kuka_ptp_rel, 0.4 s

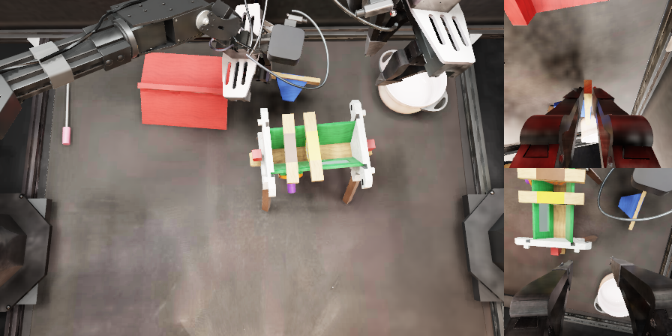R joints -45 0 -4 19 87 -55, 227 -156 268, -18 31 -93, 98 18 -13, 38. L joints 36 33 -13 -19 46 60, 312 -24 76, 5 -50 -87, 98 -16 15, 7. Camera 4 -1 705, 20 1 -98, -1 -100 -1

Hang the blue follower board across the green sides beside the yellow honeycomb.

R: PTP_REL {A1 0.96, A2 -0.93, A3 0.21, A4 0.00, A5 0.28, A6 12.05}
R: GRIP(37.4)
L: PTP_REL {A1 2.92, A2 -8.77, A3 5.68, A4 -1.01, A5 3.94, A6 3.02}
L: GRIP(0.0)
